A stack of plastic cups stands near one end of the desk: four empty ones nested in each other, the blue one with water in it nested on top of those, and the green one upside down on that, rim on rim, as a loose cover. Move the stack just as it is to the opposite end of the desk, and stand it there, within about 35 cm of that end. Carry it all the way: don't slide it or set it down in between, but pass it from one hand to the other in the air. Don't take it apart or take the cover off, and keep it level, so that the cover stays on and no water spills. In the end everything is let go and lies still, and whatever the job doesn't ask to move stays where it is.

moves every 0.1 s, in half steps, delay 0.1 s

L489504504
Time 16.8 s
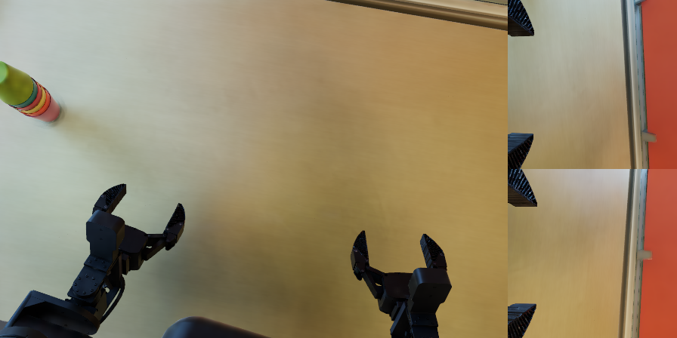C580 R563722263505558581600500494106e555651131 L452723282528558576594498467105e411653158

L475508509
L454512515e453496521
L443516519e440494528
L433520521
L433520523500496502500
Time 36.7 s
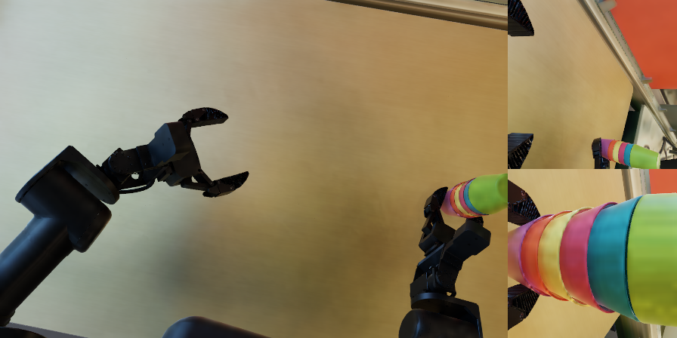C580 R615758280549550571582500443066e566677165 L495714302581550530534501406105e392670216

R564516486e539494513
R553516490
R527512495
R524512497
R522514500
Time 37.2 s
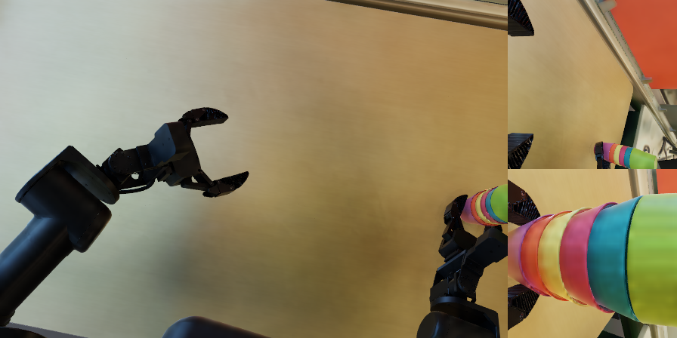C580 R625762277550550570582500442066e570677168 L495714302581550530534501406105e392670216

R522516498
R514506499
R509506502
R505508503e511500512
R504512501e511500514
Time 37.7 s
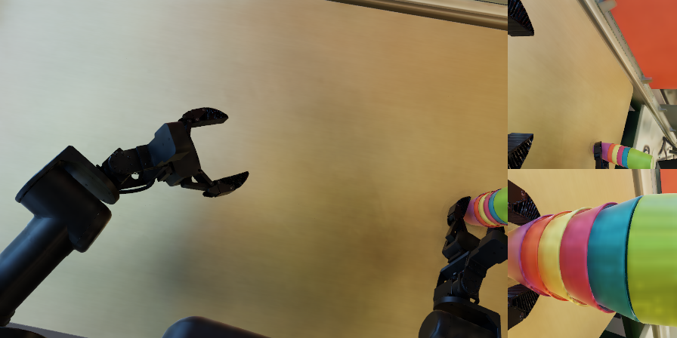C580 R628766276551550570581500442066e571678171 L495714302581550530534501406105e392670216

R503510504
R503510504
R501510504
R498508502
R498508498
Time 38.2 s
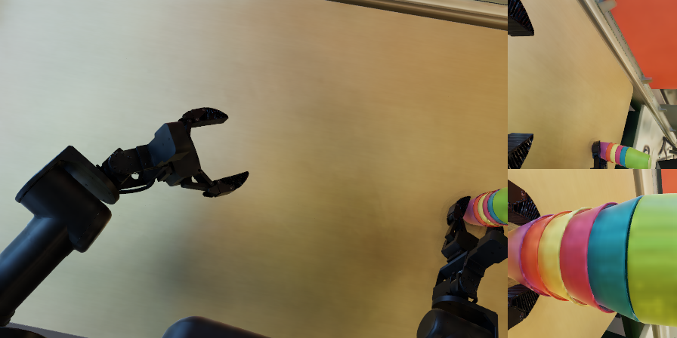C580 R629768276551549571581500442066e572679174 L495714302581550530534501406105e392670216

R495508497
R495508497
R495508497
R495508497
R495506497
R495506497
R498504498498500500540
R500502498498500500540
R502496500500500500534
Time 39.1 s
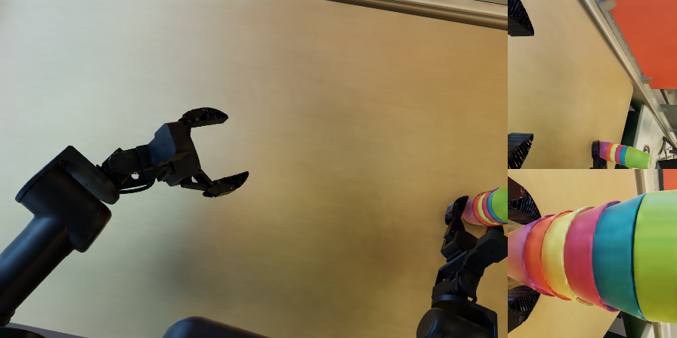C580 R628769276551550570581499442080e572679174 L495714302581550530534501406105e392670216

R502494498502500500516
R498490490
R495486485
R489480476
R486474468
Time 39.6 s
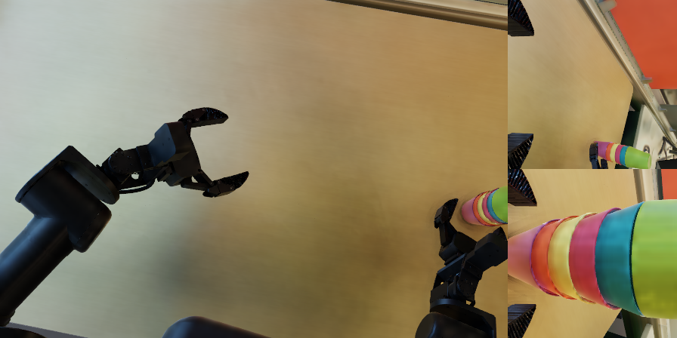C580 R626767274550549571582500442106e571677170 L495714302581550530534501406105e392670216

R478466461e511472443
R476460458e511468439
R470456459
R472454459
R481450463
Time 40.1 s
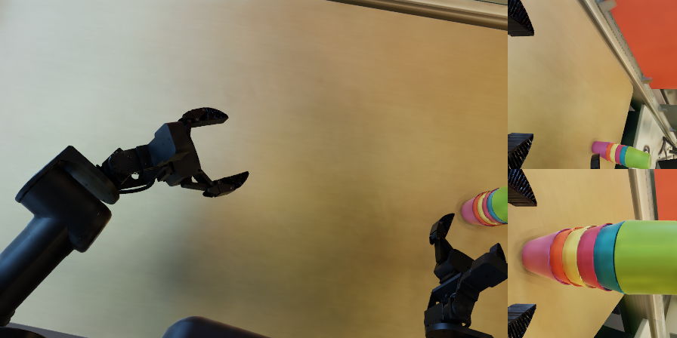C580 R620758265551549571581500442106e572671157 L495714302581550530534501406105e392670216

R484450469
R489454476
R493460483
R496470491
R499476494
